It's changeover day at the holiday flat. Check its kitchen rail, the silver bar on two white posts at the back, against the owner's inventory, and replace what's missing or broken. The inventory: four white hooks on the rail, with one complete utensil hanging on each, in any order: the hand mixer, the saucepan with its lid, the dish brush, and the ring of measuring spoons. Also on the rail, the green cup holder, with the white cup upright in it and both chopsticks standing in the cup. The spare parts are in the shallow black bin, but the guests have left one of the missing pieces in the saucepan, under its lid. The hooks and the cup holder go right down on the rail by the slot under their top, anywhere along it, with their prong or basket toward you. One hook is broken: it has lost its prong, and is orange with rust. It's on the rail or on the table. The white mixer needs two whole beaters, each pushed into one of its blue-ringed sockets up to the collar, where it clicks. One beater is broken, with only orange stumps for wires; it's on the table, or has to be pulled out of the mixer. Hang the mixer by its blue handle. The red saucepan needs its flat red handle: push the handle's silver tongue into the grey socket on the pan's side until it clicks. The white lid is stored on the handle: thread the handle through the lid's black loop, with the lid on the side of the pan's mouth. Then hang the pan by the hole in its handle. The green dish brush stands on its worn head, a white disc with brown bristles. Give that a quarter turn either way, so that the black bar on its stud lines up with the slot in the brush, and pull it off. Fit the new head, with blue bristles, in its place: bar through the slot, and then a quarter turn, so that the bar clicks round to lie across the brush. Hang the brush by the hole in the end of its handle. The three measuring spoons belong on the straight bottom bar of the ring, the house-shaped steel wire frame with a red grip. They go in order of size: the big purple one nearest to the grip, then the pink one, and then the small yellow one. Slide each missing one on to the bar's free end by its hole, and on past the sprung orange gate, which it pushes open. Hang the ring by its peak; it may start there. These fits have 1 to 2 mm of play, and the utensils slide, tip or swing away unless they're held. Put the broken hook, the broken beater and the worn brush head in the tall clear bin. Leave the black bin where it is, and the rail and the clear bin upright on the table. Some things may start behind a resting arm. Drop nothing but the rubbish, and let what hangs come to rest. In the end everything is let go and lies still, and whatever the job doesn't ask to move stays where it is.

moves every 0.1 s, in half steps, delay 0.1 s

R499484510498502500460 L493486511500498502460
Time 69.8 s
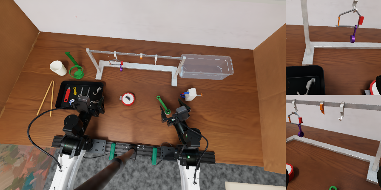C570 R536668305462506592592497538094 L442673315522518596597489480093

R496466518496506502460 L486472519498496502460
R494436545490516505465 L468454543497490506474
R496400567491528509483 L458426562499490510492
R489394597489540509492 L442418588501490512500
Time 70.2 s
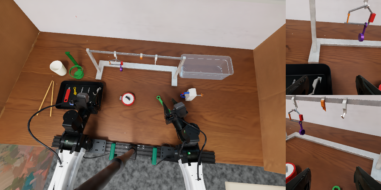C570 R533664310463514592593501538038 L436671321514525596599490489047

R484404614489548509500 L433428603499492514500
R461426624492552505500 L416454612497492514500
R445440624496556504500 L403468620497494514500
R422464610500556502500 L388492611499494512500
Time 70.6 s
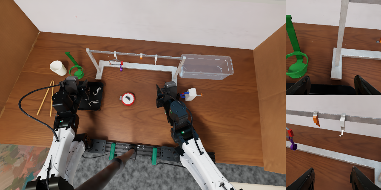C570 R521656329477525594597502523038 L420668339502532595600494500047

R411484597504556502500 L383512603499496510500
R413490578510552501500 L392520590501500510500
R420500570512548501500 L401524585501500510500
R462494562512538503500 L439512576505504508500
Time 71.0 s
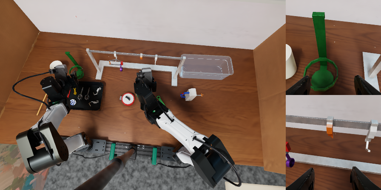C570 R502661343497527596600497504038 L401677354495537593600496507047

R495488559511528505500 L468498571507506507500
R512474539511518507500 L489482549509506507500
R510470525511512509500 L493472533509506507500
R507472515509508507500 L496468522509504507500
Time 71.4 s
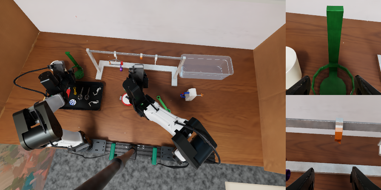C570 R500662348505525597600496496038 L397681360495538592600497507047

R505476514507508505500 L496468520509504505500
R505478514507508505500 L496470518509504505500
R505478514507508505500 L496472518509504505500
R505484510505506506500 L497478514506504503500
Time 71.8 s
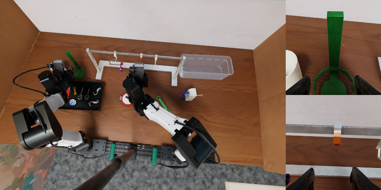C570 R500660349506523597600497494038 L396678362495536593600498506047

R503490506 L501488508
R500494502 L500494504
hold
hold
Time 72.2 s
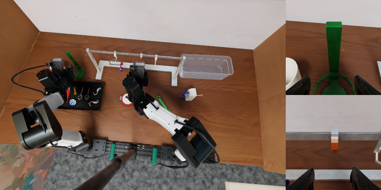C570 R501659350508522597600499492038 L397677363496534594600499505047

hold
hold
R502502520 L500506518
R506506538 L499514536500496500500
R509512555 L499522550
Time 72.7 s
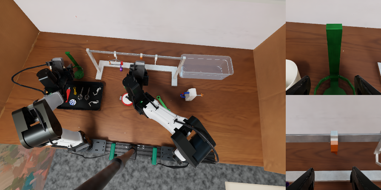C570 R502659353510521597600500490038 L396677365496534594600499504047

R501518558496494498500 L501526556498494496500
R494516549496492498500 L495522555498494496500
R489512537496490498500 L491520553498492496500
R488508527498490498500 L492514543500492498500
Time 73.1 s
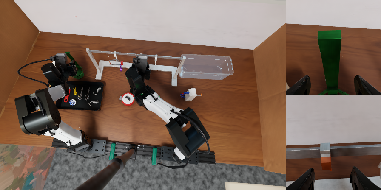C570 R504661361511522597599501488038 L396681375497535594600499503047

R488506525498490496500 L495512535500494498500
R489508515498490496500 L496512524500494496500
R489506507498490496500 L498510522500494496500
R490504503498492496500 L499508514500496496500
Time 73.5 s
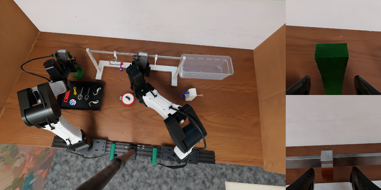C570 R504662364510523597599502489038 L396683380497534594600499504047

R490504501498492496500 L499506508
R492502501498492496500 L498504502
R492502501498494496500 L498504500
R494502501498494498500 L498504500498494498500
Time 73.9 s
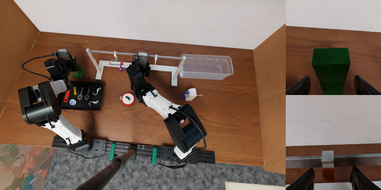C570 R503662364509523597600501491038 L396683381497534594600499504047

R494502501 L498504500498494498500
hold
hold
hold
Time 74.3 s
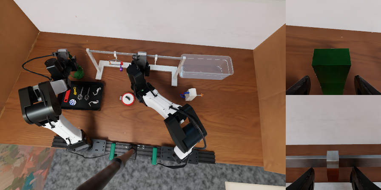C570 R502662365507523597600501493038 L396683382495534594600499505047

hold
hold
hold
hold
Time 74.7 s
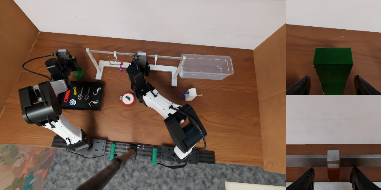C570 R502662365507523597600501493038 L396683381495535594600499506047

hold
R502500500502502500462 L502500500500502500460
R502500500502500500462 L500500500500502500460
R502500500500502500488 L500500500500502500479
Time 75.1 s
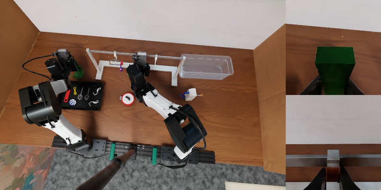C570 R502662365507524597600500493011 L396684381495535594600499506022

R502500500500502500491 L500500500500500500480
R502500500500502500491 L500500500500500500480
R502500500500500500491
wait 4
R504480496 L500462498504500502490
R505462493498500502491 L502426496
R505452491494500505491 L496382480506500501490
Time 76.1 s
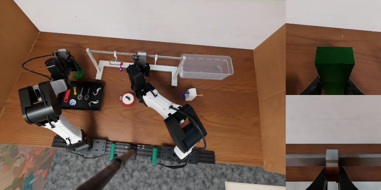C570 R502662365507526596600499493011 L396684381495538592600497506022

R503444492495500507491 L489338471513500505490
R501438494497500510491 L512304461517506506490
R499436494501500514491 L535296449515512507490
R497442494505498514491 L580356426509516505490
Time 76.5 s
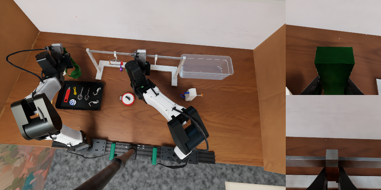C570 R503659364509533594600496492011 L400660373497541591600496505022

R497452494505498514491 L612412413505518506490
R499464494505498510491 L641464413500518504490
R500466496505498510491 L647502414494516503490
R500466496507498509491 L636530433496508502490
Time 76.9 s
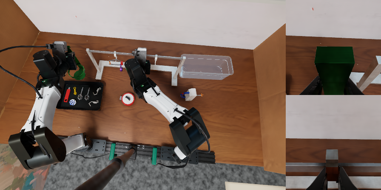C570 R503658364508533594600498492010 L425652360510541591599498490022

R499466494507498509491 L630544448498502500490
R500470496505498508491 L597554481498494500490
R500480498 L563554510500488498490
R496506502498500500491 L521540534500484500490
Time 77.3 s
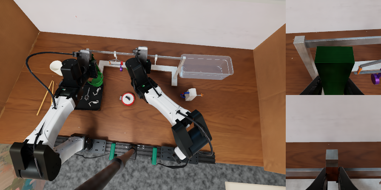C570 R503654363506530595600502493010 L444655358515539591599499484022

R495528507 L500544540494486501490
R494528505496500496491 L488526527496488500490
R494528505496500496491 L492494517504492498490
R494528505496500496491 L495474509508496497490
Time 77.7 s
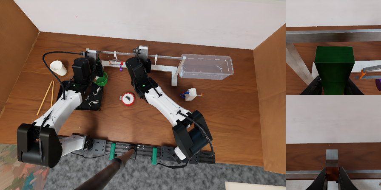C570 R503654363506531595600502493010 L445665362510545589599499489022

R494528505496500496491 L495474507508496497490
R494528505496500496491 L496478504508496499490
R494528505496500496491 L496480504506496499490
R494526505496500496491 L496482502506498499490
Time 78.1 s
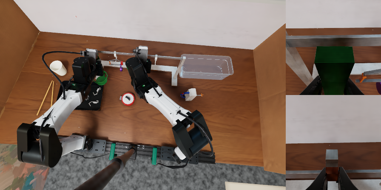C570 R503655364506531595600502493010 L444663363509543590599499490022

R496520504 L498486502
R498510502 L500490500
L500492498
L498492498
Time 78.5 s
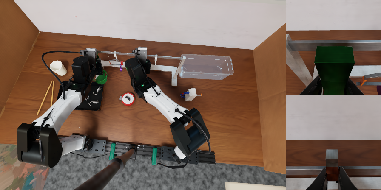C570 R503657364507532594600501493010 L444662364509542590600499490022

L500492498
L500494498
L500494498
L500498500
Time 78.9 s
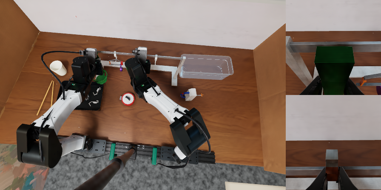C570 R503657364507532594600501493010 L444661363509542590600499490022

hold
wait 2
R499498468498500498491 L499504516
R498496436498498496491 L499506530498500498490
R502488411 L500510540
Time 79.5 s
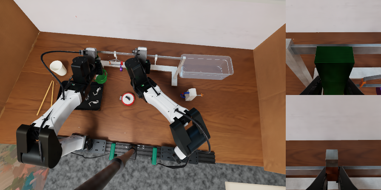C570 R502659360506534594600499494010 L445659366509540591600499490022

R503472401 L502522542
R507454385500506502491 L497528534494500499490
R510454369498508502491 L497526530
R518446350500508504491 L495544514492500499490
